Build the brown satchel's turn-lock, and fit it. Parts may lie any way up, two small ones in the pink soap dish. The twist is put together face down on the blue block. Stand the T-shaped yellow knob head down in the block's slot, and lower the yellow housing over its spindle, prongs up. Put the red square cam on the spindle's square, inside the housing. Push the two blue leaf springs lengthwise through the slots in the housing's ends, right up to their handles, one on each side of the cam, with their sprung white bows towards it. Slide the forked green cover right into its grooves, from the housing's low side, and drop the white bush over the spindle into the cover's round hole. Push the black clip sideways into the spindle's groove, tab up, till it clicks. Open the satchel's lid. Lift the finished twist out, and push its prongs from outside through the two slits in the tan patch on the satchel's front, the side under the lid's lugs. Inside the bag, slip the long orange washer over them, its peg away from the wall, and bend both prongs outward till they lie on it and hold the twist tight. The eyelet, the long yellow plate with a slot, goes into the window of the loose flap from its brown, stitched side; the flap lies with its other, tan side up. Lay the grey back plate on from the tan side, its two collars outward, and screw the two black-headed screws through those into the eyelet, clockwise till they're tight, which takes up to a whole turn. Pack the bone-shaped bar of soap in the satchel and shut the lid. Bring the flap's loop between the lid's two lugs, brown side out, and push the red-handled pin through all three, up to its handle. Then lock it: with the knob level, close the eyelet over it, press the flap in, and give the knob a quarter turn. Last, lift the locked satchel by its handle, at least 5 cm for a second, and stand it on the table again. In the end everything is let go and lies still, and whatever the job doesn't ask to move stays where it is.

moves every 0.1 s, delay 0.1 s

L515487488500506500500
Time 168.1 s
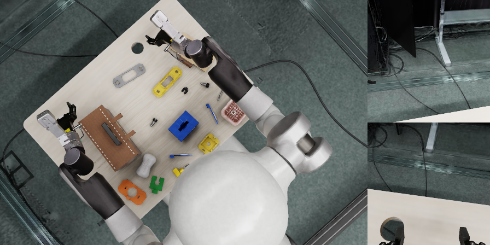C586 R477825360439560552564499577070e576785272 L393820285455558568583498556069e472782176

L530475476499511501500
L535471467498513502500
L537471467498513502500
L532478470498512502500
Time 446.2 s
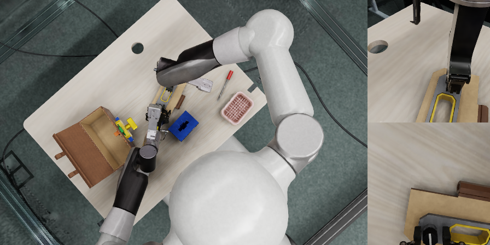C586 R494847314500600500475501403023e555732322 L482848291511565576599499486021e451773174

R499500499500500500483
R500500499499500500483
R500500499499500500483
hold
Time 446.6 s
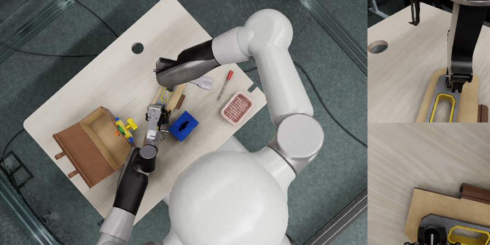C586 R495847314501600501478501402018e555732322 L482848291511565576599499486021e451773174

R500501499
R500501499500523501490
R500501499500545501490
R502502498499553500490
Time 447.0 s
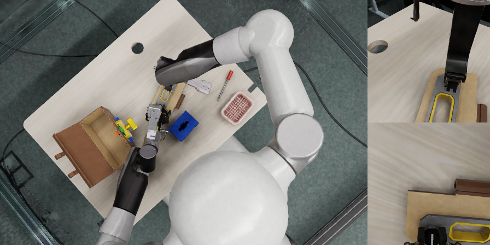C586 R494847314500600501457501410018e556733322 L482848291511565576599499486021e451773174

R502502498499553500490
R502502499500530500490
R502502499500508499490
hold
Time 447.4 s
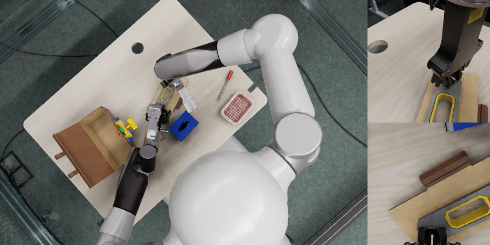C586 R494847314500600500416500446018e560738322 L482848291511565576599499486021e451773174

hold
hold
hold
R501501500500522500490
R501501500500545500490
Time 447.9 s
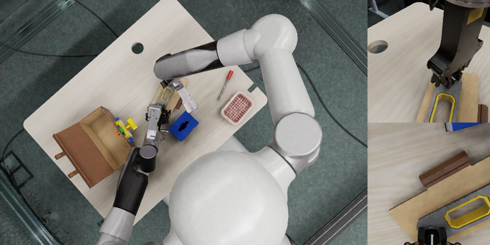C586 R494847314500600500412501452018e560738321 L482848291511565576599499486021e451773174

R501502499500553501490
R502502499500553500490
R502501499499553500490
R502502499499552500490
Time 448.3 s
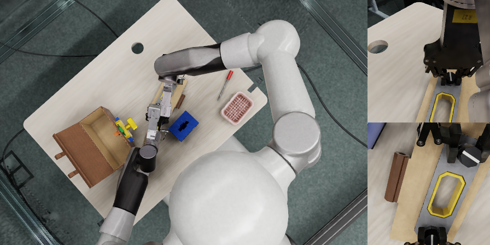C586 R494848314500600501403500525018e563744320 L482848292511565576599499486021e451773174

R501502499500553500490
R502502499500553500490
R501502499500530501514
R500502499500508501510 L502500499
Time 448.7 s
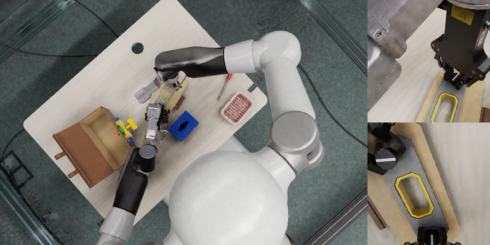C586 R494848314501600500444500583019e566751316 L481848292510565576599500487021e451773174

R500501499500500500508 L502500499
hold
R498499501
R499499501
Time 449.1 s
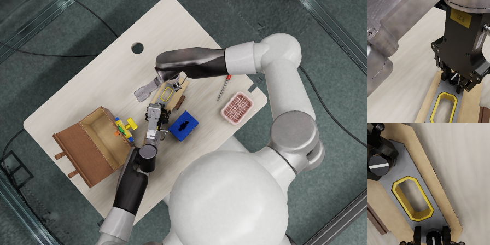C586 R495849314501600500447501585027e567752316 L482848292511565576599499486021e451773174

R499498501500477501500
R499498501500455501500
R500496504502447500500
R499496505502447500500
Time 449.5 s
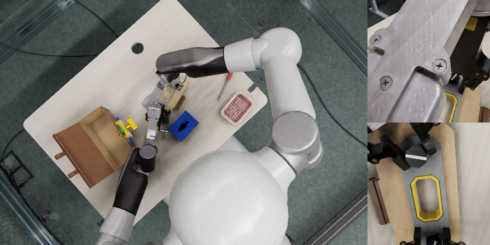C586 R495849313500600499417500555027e566748318 L482848292511565576599499486021e451773174

R499496503501447500500
R499497503501447500500
R499497503501447500500
R498497503501448500500
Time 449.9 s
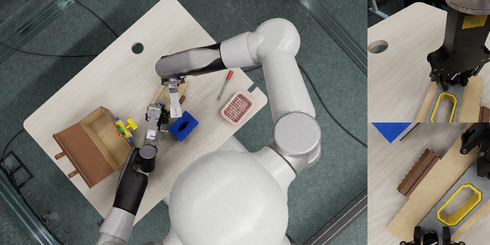C586 R495849313500600500402500480027e562741321 L482848291511565576599499486021e451773174

R497497503500447500500
R498497502500447500500
R498497502500447500500
R499497501500447500500e492492501
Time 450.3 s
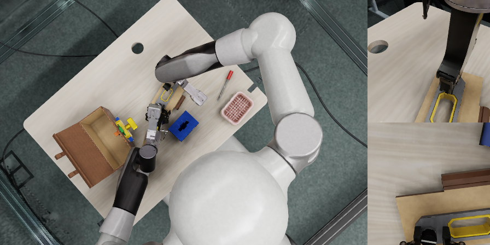C586 R495849314500600500445500416027e558736322 L482848291511565576599499486021e451773174

R499497501500470500473e497496500
R501498499500492499473
R499498498500499500483
R499498498500500500483
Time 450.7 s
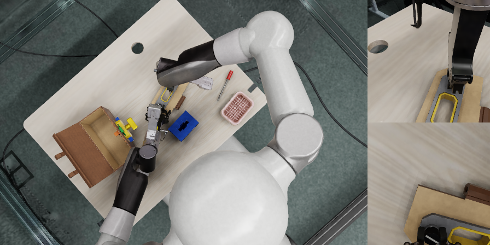C586 R495848314501600501478501402018e556734322 L482848291511565576599499486021e451773174

R499499499500500500483
hold
R498500499
R499500500500520501490
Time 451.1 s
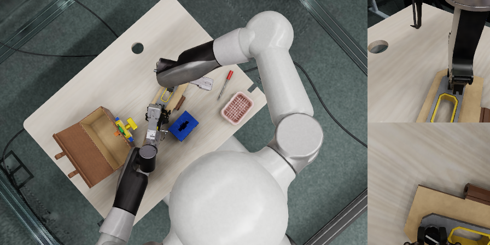C586 R495848314501600501478501402018e556735322 L482848291511565576599499486021e451773174

R499500500500541501490
R498500501500549501490 L503500500
R498500500500548501490 L503500500
R498500499500548501490 L503500500
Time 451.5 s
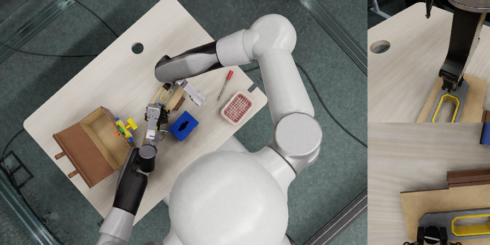C586 R495848314501600501429501429019e559738321 L481848292510565576599499487021e451773173

R499500498499548501490 L503500500
R499500498499548501490 L503500500
R498500497500548501490 L503500500
R497500496500548502490 L502500500
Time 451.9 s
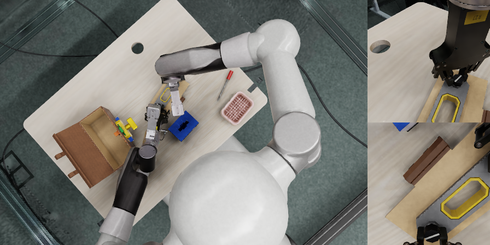C586 R495848315502600501400502493019e563743320 L481848292510565576599499487021e451773173

R496500495499547502490 L502500500
R495500495499527502490 L502500500
R495499495499507502490 L502500500
R494499495 L502500500
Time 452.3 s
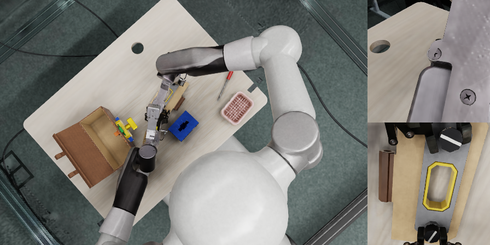C586 R496849315502600501410502543019e566747318 L481848292510565576599499487021e451773174

R494499496 L502500500
R494499496 L502500500
R494499496 L502500500
R494499496 L502500500
R494499496 L502500500
R494499496 L502500500
R494499496 L502500500
R494499496 L502500500
R494499496 L502500500
R494499495 L502500500
R494499495499499502514 L502500500500500500511
R494499496499499502514 L502500500500500500511
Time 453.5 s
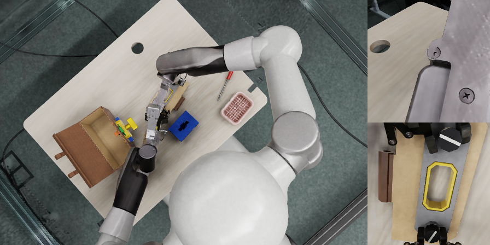C586 R496849315502600501410501543019e566747318 L481848292511565576599499487023e451773174

R494499496499499502511 L501500500500500500507
R498499499 L497500500
R498499499 L497500500
R498499499 L497501500
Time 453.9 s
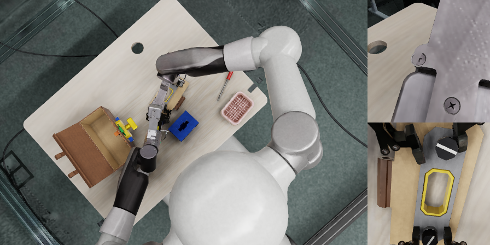C586 R495849314501600500409501542031e565748318 L483848292511564576599499486031e451773174

R498499499 L497501500
R498499499 L497500500
L497500500
L496501500
L496501500
L497500500
L497500500
L496501500
L496501500
L496500500
L496500500
L496500500
L496501500
L496501500
R500488501 L496492493
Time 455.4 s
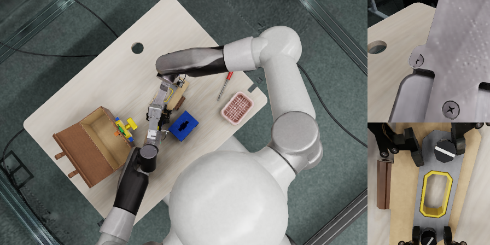C586 R494849314500600500409500542030e566747319 L483848292511565576599499486031e451773173

R500477501 L495484487
R499479503497500503500 L489474487501502502500
R499488503494501506500 L484468490501505504500
R501493505493502506500 L481464493502506505500
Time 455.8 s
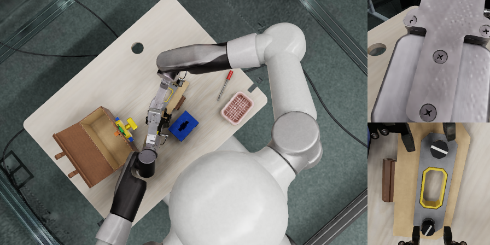C586 R494842313497600496409499542031e569745320 L483841287513565575599499483031e447770169

R502498504490502508500e517495503 L480469497500510508500
R501501506487502510500e519497501 L480476499498514511500
R505503510487503509500 L481481503497515512500
R504504508486503509500 L483485503496515511500
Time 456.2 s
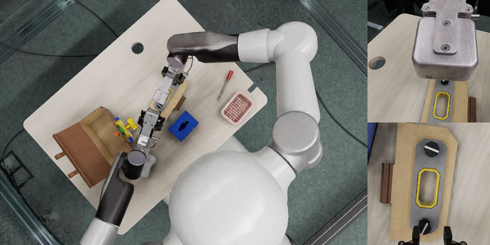C586 R493841314484597480411494544031e575744321 L478831284519568570594509466031e438762168

R505505506486503509500 L484488504496515511500
R506504507486503508500 L483489505496515512500
R508505506485503507500 L484491505495515512500
R508505505484503506500 L484491506495515511500
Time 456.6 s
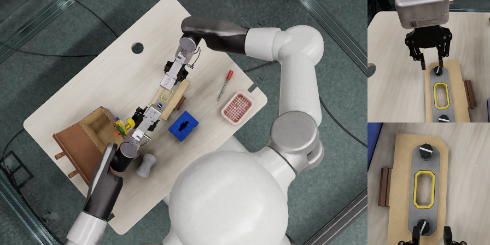C586 R494841316471587461413492549030e579746319 L474827284524577559581518444031e431754174

R508506503484502505500 L486492507496515511500
R507505503484502505500 L486492506496515512500e491484521
R507505503483502505500 L487492506496515511500
R507506503483502504500 L488492507496515511500
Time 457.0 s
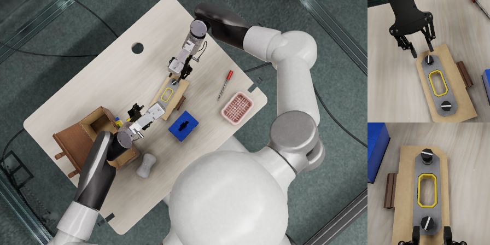C586 R497841318462573443415497552030e576751317 L470826284524585547563523426031e427747183

R504506501491502502500 L488493507496515511500
R500504499 L489493507495515511500
L489493507495515511500
L491493508495516510500
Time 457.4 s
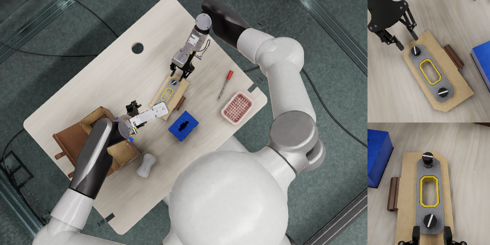C586 R498843318459565436416500554030e570755314 L467824285521592534542523412031e425740193

Re496494504 L492495509495516510500
Re496493504 L493496509495516511500
R503501502 L497498509495516510500
L500500510494515510500
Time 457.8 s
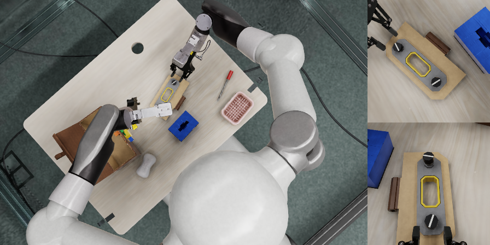C586 R498843318459565436416501554030e569753315 L465824286514597521517518403031e426733204

L505505512493515509500
L510508514493515508500
L508505511496509505500
L507504509497506504500
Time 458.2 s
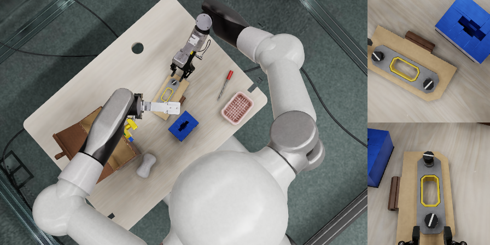C586 R498843318459565436416501554031e569753316 L467827289506599508496509400031e432730217

Re496495503 L506505507497505503500
Re496494503 L508505508498505502500
L506504507498503502500
L505504505498503502500e511495513
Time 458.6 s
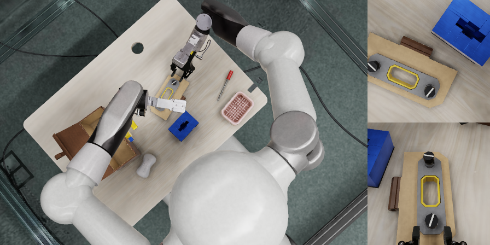C586 R498843318459565436416501554031e569752316 L470829291503600503489504401031e437730224

L506503505499503502500e510494513
L503502507499503502500
L504502507499503501500
L503501505
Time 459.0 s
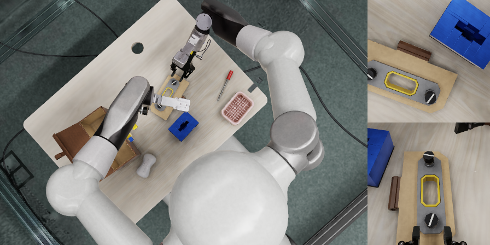C586 R498843318459565436416501554031e568752316 L472831292500600500485500401031e441729228

Re496496502 L501501503
Re496496502 L499500502
hold
L500499502
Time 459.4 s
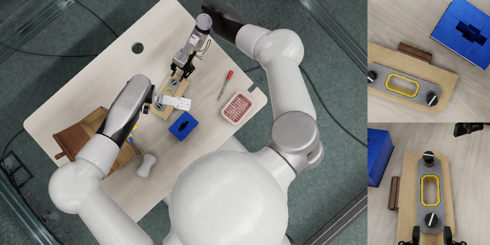C586 R498843318459565436416501554031e568751317 L472831292500600500484500401031e442730229

L500499502
L500499502
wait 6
R497504495 L509511498500496501500
R494508491500499500500 L517520497500492501500
R496508491 L518519495499494500500
R497508492 L514516495499496499500
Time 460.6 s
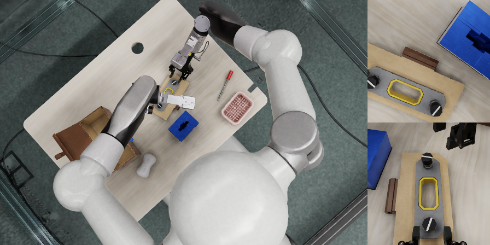C586 R496844316459565436416500554031e566751316 L476835293499600500490500401031e444733230

R498508493500499499500 L511515496499496500500
R498508492 L511515496499496500500
R499506494 L509512497499496500500
R500505496 L506508497
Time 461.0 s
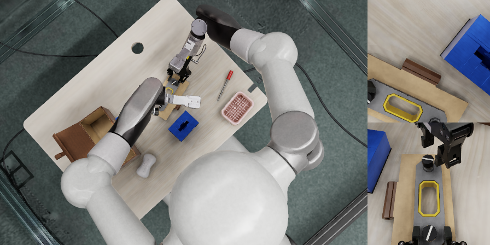C586 R495847314460565435415500553031e564753315 L480841292499600500495500400031e447737231

R501503497500499500491 L503508498
R501502498500499500491 L501508499
R502502499500499500493e495497501 L501509498
R502502499e496496502 L501508499
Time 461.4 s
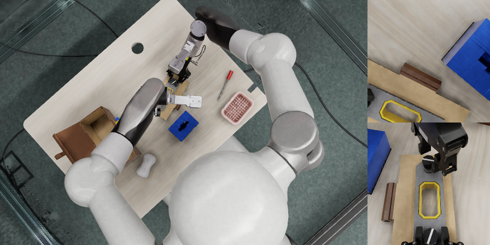C586 R494847313460564435415500552023e563753315 L481844291499600499497499400031e449739231

R502501501 L501509499
L501506499
L501503498500500500468
L500501499500500500468e499505497
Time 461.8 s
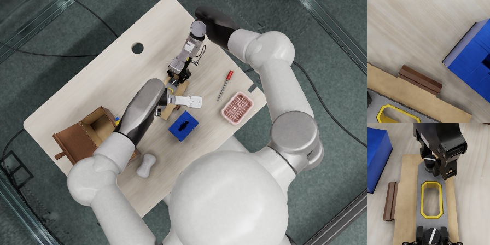C586 R495848313461565435414500552022e562753315 L482846291499600499497499400026e450741231

L500501499500500500480
L500501498500499499483
L499501498500499500483
L499501498499499500483
